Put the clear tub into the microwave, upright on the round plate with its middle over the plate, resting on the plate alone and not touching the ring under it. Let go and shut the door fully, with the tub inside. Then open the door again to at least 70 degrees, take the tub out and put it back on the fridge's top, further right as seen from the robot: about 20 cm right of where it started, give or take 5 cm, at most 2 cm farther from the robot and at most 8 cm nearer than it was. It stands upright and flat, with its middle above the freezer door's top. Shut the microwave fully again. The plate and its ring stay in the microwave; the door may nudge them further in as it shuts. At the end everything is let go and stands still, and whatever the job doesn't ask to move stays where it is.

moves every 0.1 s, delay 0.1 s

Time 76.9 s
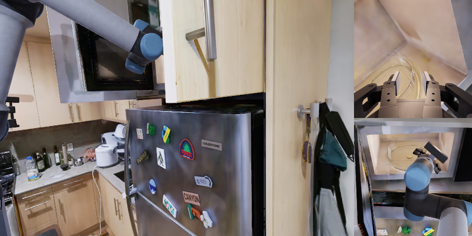C506 R524461466578543545522549416036

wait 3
R509506505
R526517516
R535523521
R531520519
R522515513
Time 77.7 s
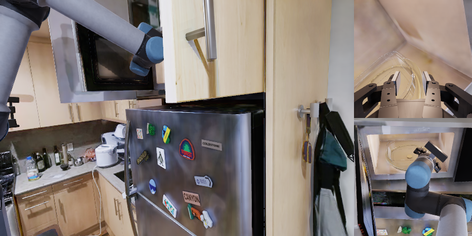C506 R530465469578543545522549416036

R512508508
R506504504
R503502502
hold
hold
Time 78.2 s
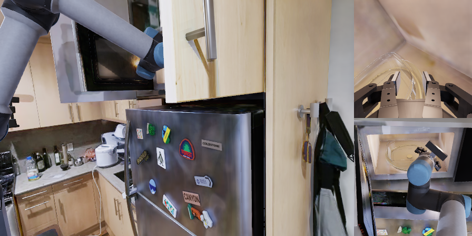C506 R533467471578543545522549416036

hold
hold
R499500499500499500464
R499500499500499500464
R499500499500499500464
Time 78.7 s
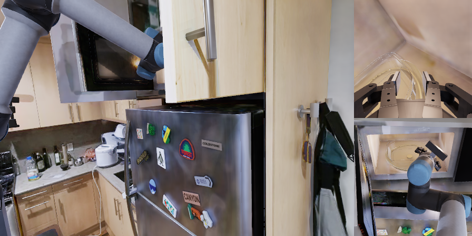C506 R533467472578543545522549416036

hold
R500499499500500500477
R500499499500500500485
R500499499500500500485
R500499499500500500485
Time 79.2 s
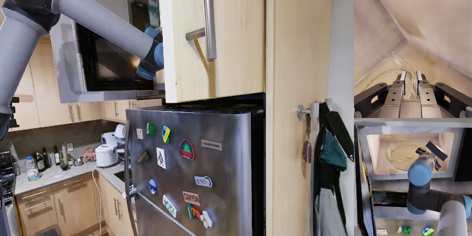C506 R533467471578543546522549416015

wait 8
R499493500
R498487499
R498481498
R498477498
R498480498
R499485499
R500490500
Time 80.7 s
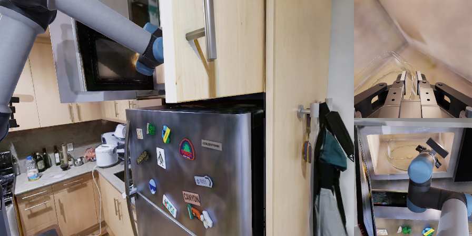C506 R532462471578543546522549416015

R500493500
R500495500
R500496500
R501497500
R501498500
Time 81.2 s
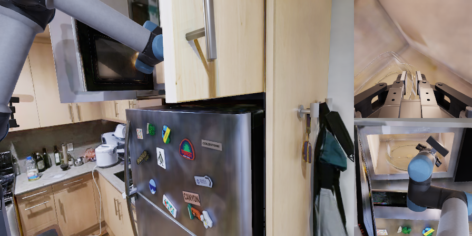C506 R532461470578543546522549416015

hold
hold
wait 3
R497499495
R491495482
R479490462499501501490
